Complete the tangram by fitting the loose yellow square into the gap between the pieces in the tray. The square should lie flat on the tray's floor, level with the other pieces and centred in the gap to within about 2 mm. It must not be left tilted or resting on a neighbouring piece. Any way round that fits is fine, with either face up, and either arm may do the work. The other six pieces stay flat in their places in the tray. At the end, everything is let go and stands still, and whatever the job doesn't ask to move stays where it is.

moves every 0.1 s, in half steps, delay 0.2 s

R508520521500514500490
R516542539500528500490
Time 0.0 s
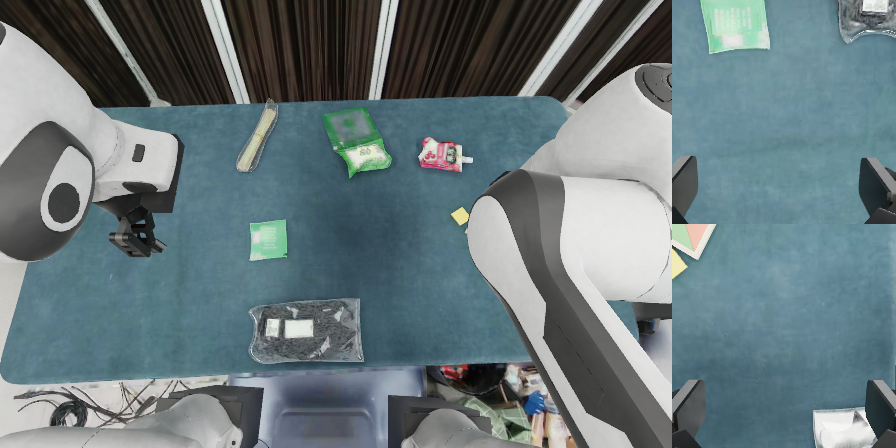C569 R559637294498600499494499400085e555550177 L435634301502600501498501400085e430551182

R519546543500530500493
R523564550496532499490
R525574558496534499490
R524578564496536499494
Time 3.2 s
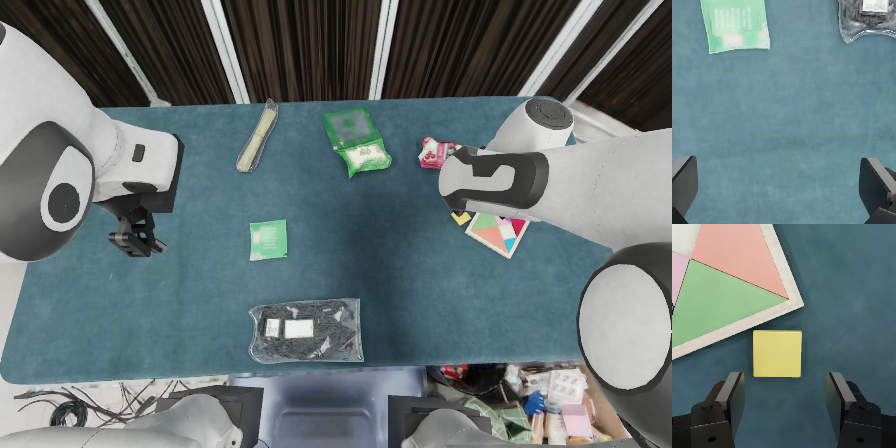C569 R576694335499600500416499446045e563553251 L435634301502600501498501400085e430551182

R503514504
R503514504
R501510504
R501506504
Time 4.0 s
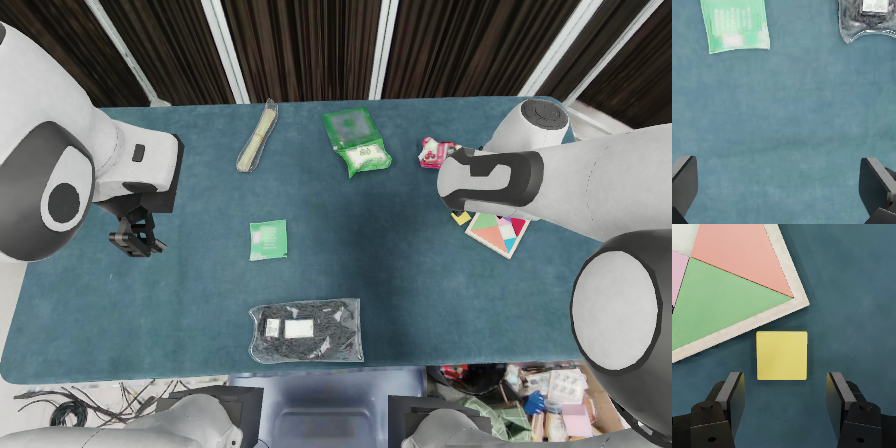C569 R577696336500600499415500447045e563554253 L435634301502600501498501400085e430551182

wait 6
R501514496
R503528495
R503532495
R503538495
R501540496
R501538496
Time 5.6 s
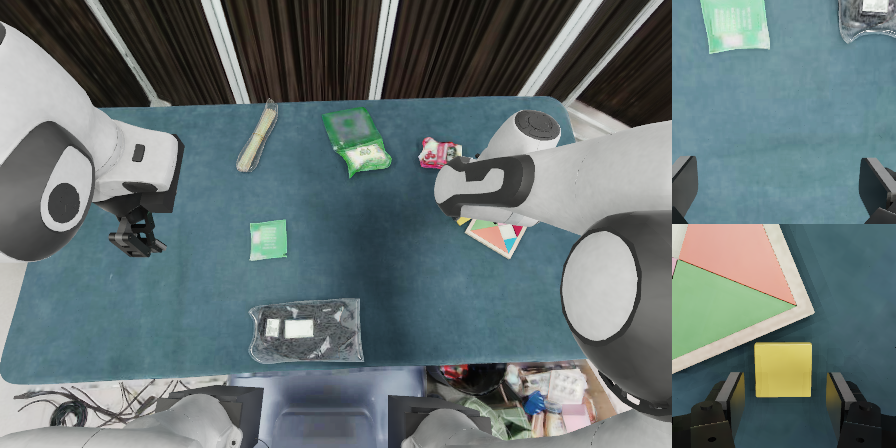C569 R577703335500600500415500447045e564557257 L435634302502600501498501400085e430551182

R500520502
R500520502
R500518502
R500514502
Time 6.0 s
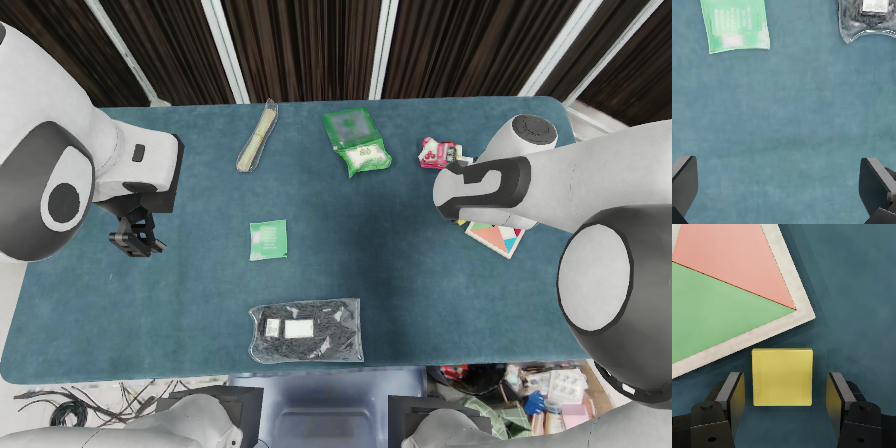C569 R577705335500600500415500447045e564558258 L435634302502600501498501400085e430551182

R501512504
R501508504
R501508504
R501508504
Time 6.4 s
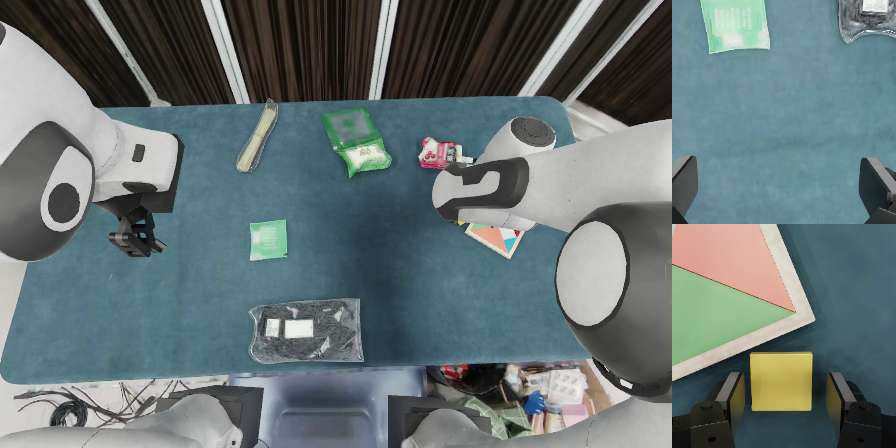C569 R577706335500600500415500447045e565558259 L435634302502600501498501400085e430551182

R501508504
R501506504
R500504502
hold
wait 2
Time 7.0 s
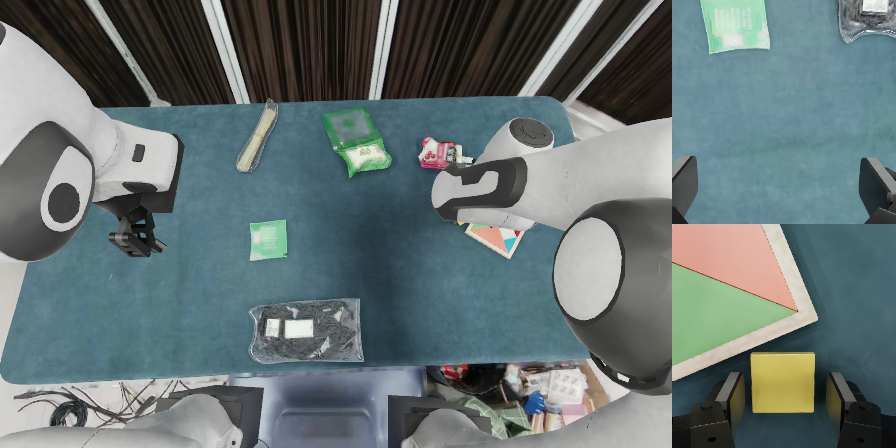C569 R577707335500600499415500447045e565559260 L435634302502600501498501400085e430551182

hold
R502498500500498500481
R502498500500498500481
R502498500500500500485
R500498498500500500493
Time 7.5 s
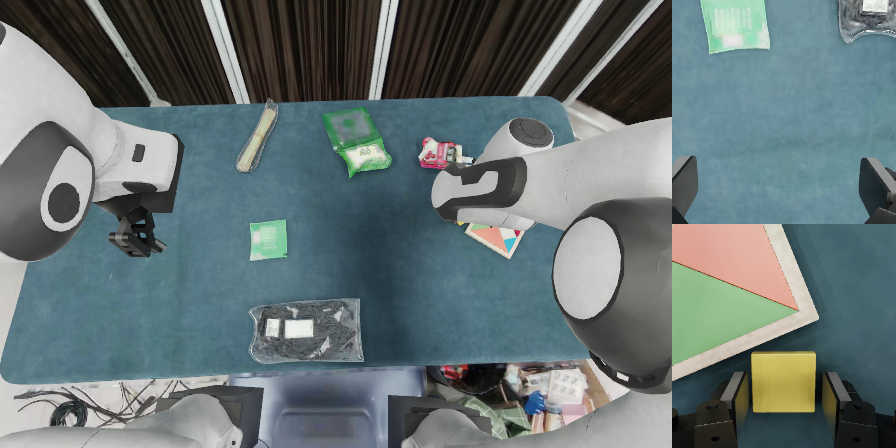C569 R577707336500600500415500447037e565559260 L435634302502600501498501400085e430551182

R500500498500500500494
R500500498500500500494
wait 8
R502480498500508500490
R503460495500514500490
R528442486500526500490
R550430475500536500490
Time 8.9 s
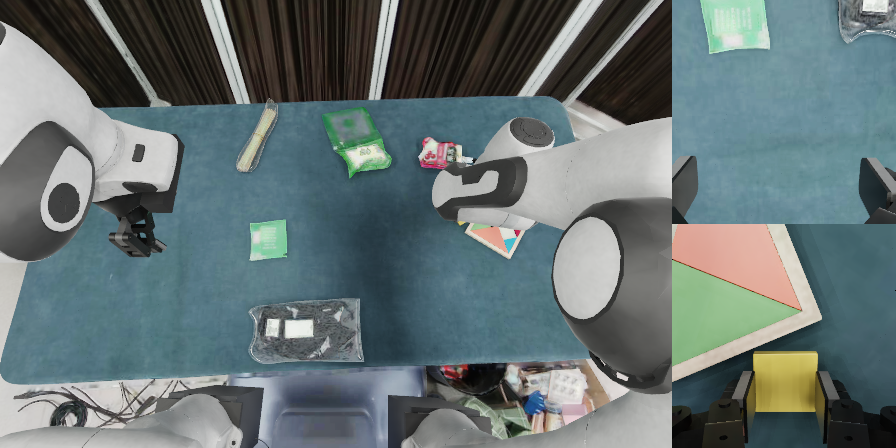C569 R578707336500600500415500447032e565559260 L435634302502600501498501400085e430551182

R569440461498540502490
R576456453496538503490
R571472450497536505490
R549484459497528505490
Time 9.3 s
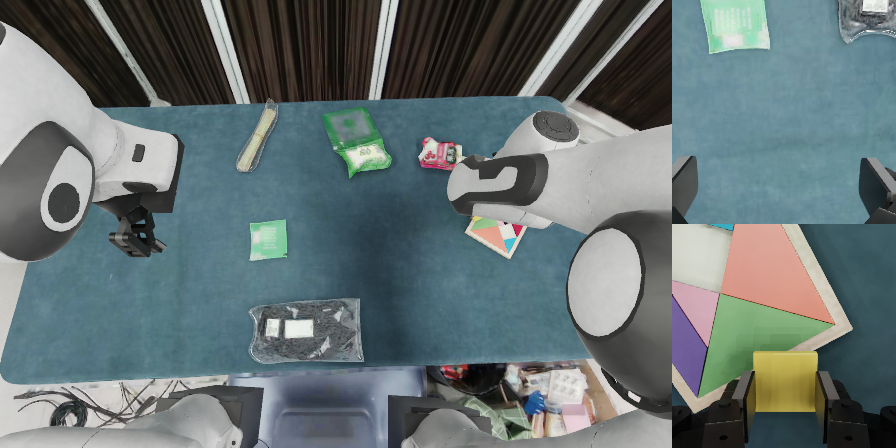C569 R587700335502600502409502459032e565556256 L435634302502600501498501400085e430551182

R535490464497524505490
R526494470497522505490
R523494475497520505490
R522494477499518504490
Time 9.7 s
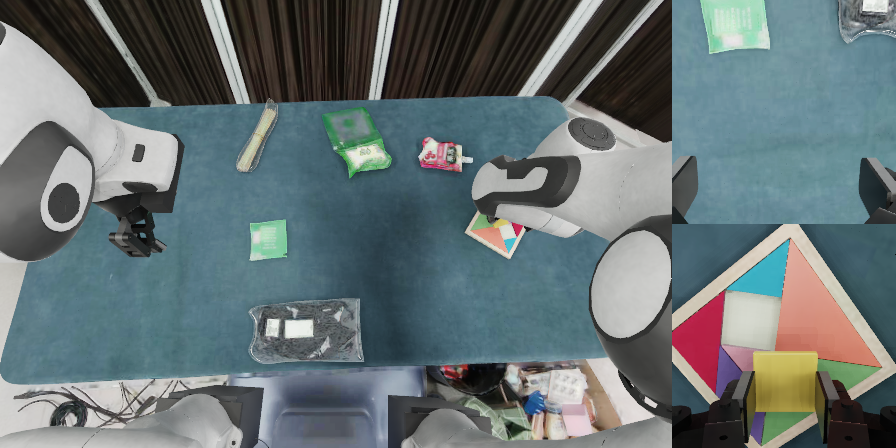C569 R597699330502600501405502469032e568555253 L435634302502600501498501400085e430551182

R518494480499516504490
R515496483499516504490
R511496485499514504490
R509498486499514504490
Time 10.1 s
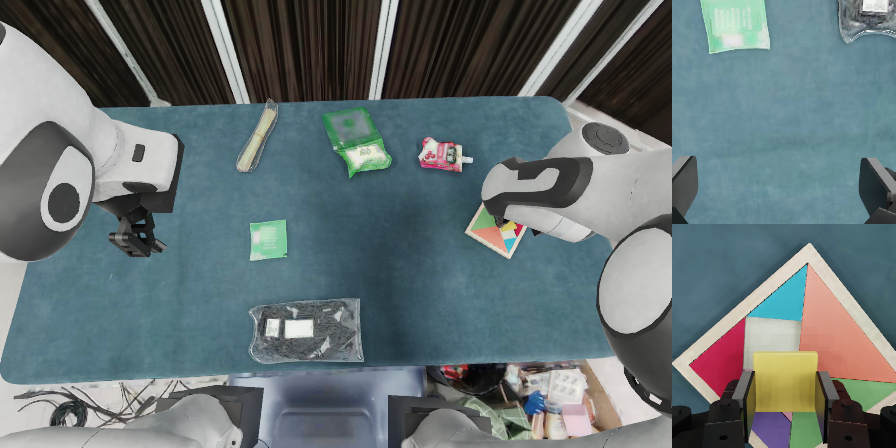C569 R602699328502600501403502474032e569555253 L435634302502600501498501400085e430551182

R509498486499514504490
R510498488499514504490
R504498491499512504490
R498498492499510504490
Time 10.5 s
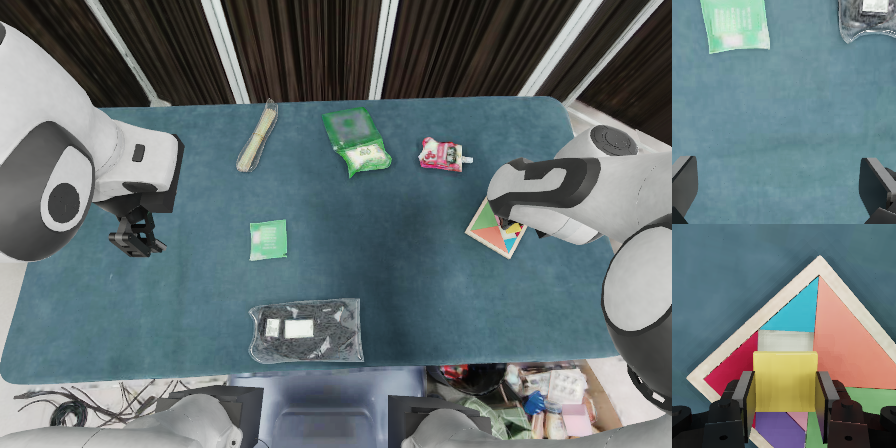C569 R604700327502600500403502478032e570555253 L435634302502600501498501400085e430551182

R495498495499508504490
R493498495499508504490
R493498495499508504490
R493498495499508504490
R495498495498506502490
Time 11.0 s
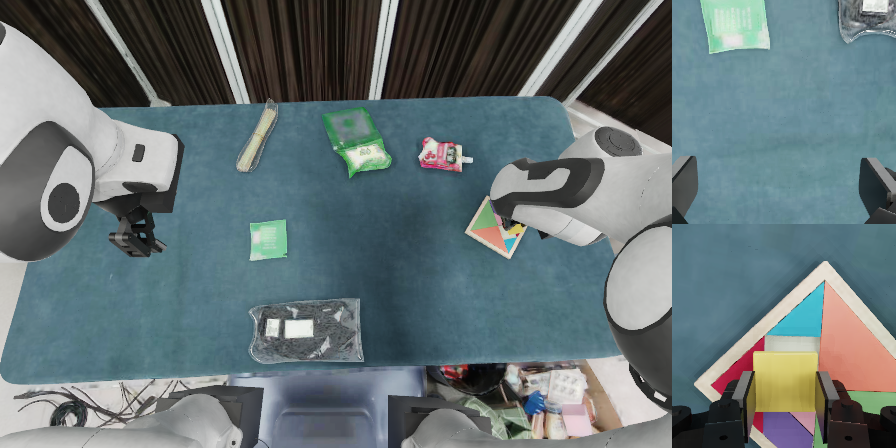C569 R605700326501600501402502479032e570555253 L435634302502600501498501400085e430551182

R495498495
R495498495
R495496497
R498496498
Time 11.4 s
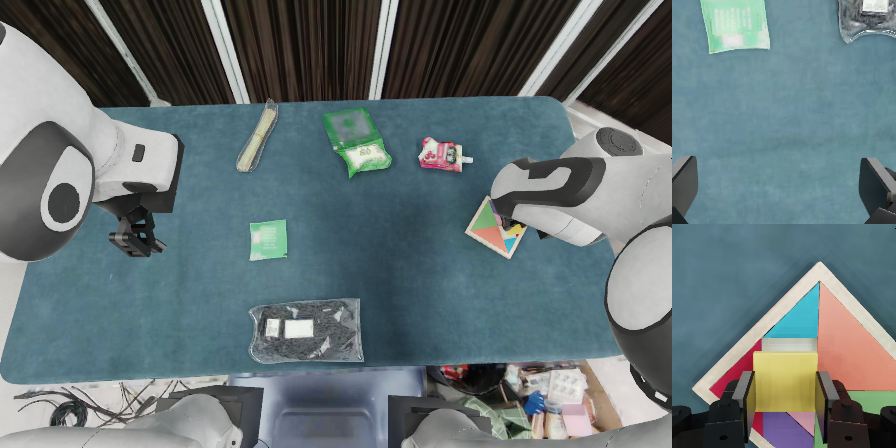C569 R605700326501600500402501482032e570555252 L435634302502600501498501400085e430551182

R500496498
R500496500
R500496500
R500496500
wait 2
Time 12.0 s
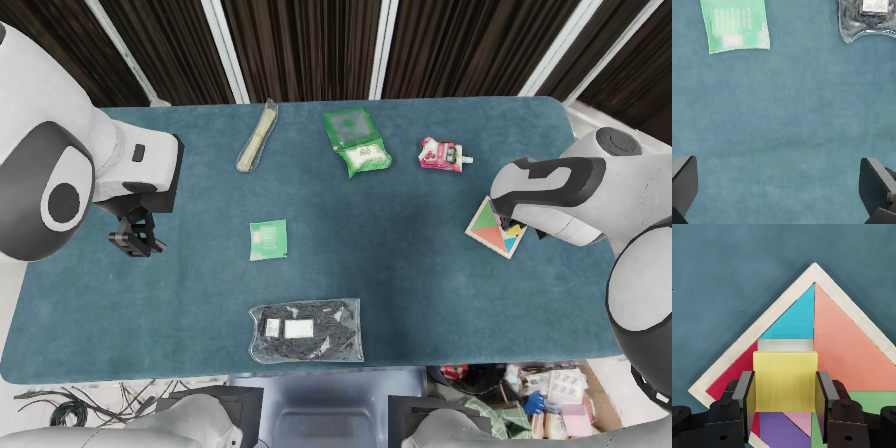C569 R604700326500600500402500482032e570555252 L435634302502600501498501400085e430551182

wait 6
R500508500
R500516500
R500522500
R502526502
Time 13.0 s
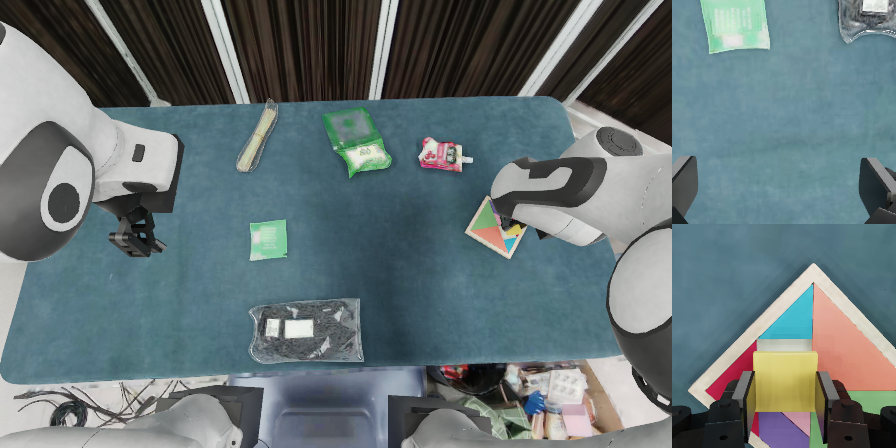C569 R604699326500600500402500482032e570555252 L435634302502600501498501400085e430551182

R505526505
R506528507
R506530509
R506528511
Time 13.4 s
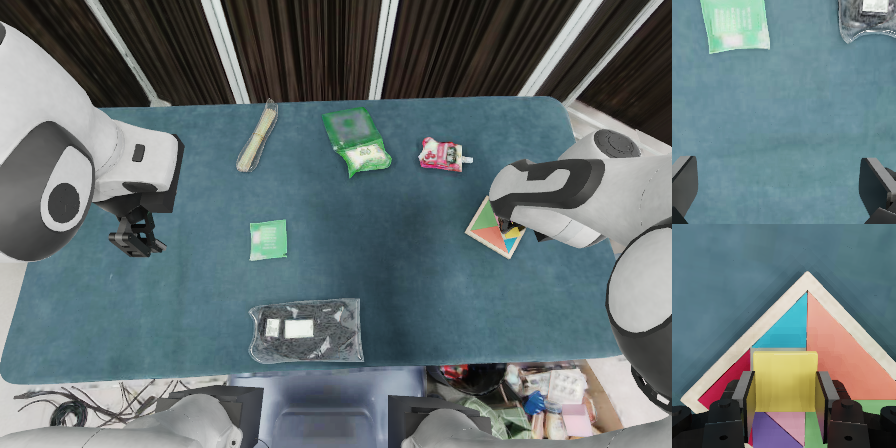C569 R604701324500600499402499482032e570555252 L435634302502600501498501400085e430551182

R509528512
R509524514
R509524514
R509520514
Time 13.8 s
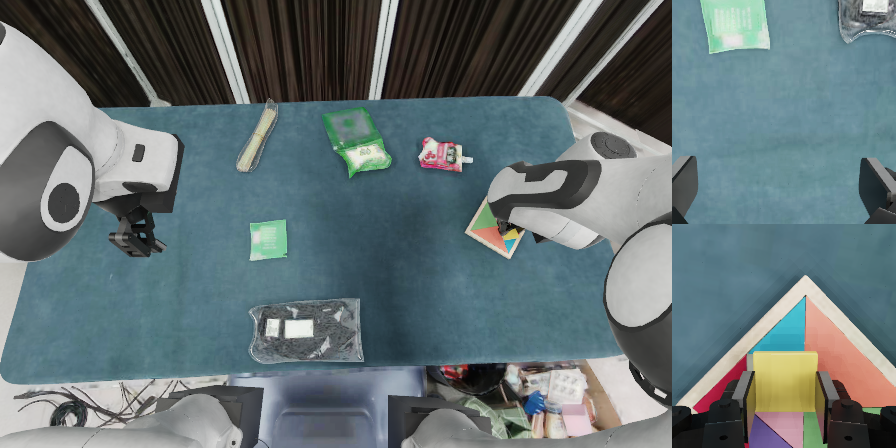C569 R603702324499600498402499482032e570555253 L435634302502600501498501400085e430551182

R509520514
R509518514
R509518514
R507518513
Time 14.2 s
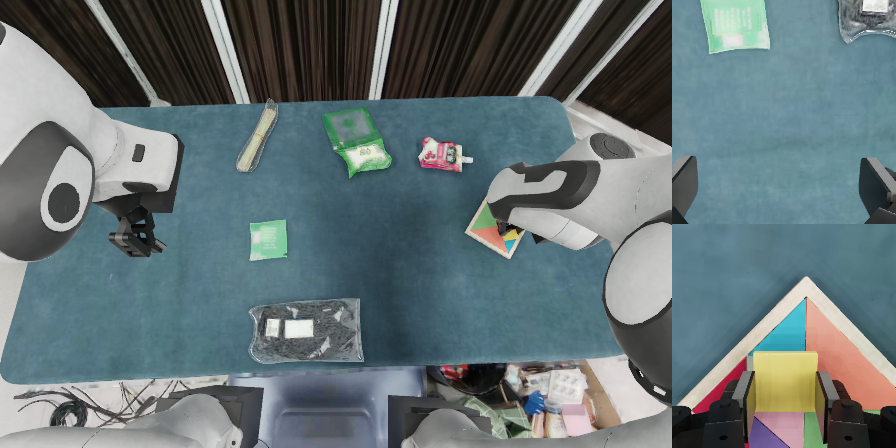C569 R603703324500600498402499482032e570556254 L435634302502600501498501400085e430551182

R504514511
R504506509
R502500508
R501496506
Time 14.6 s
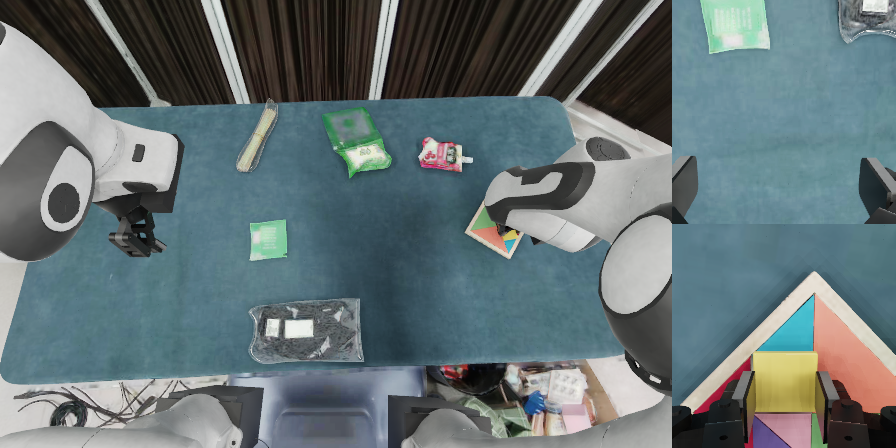C569 R604705325501600500402500482032e571557255 L435634302502600501498501400085e430551182

hold
hold
hold
hold
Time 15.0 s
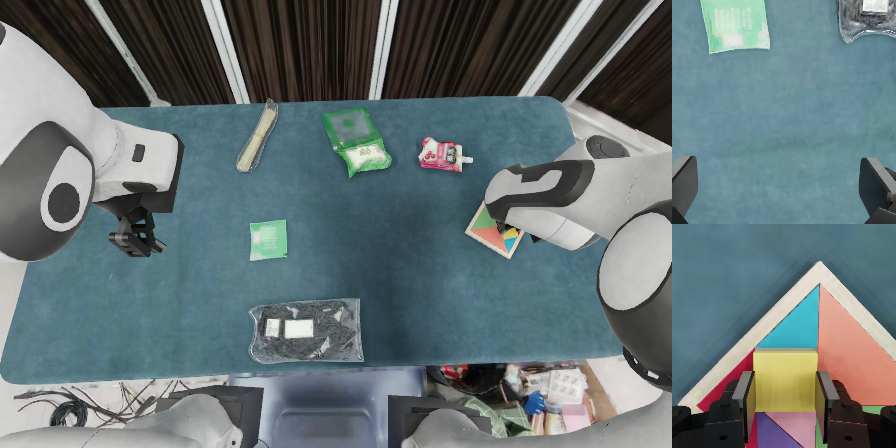C569 R605705326501600500402501482032e571557256 L435634302502600501498501400085e430551182

R500500498
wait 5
R499502496
R499502496
hold
hold
hold
hold
R500498498500500500514
R500498498500500500511
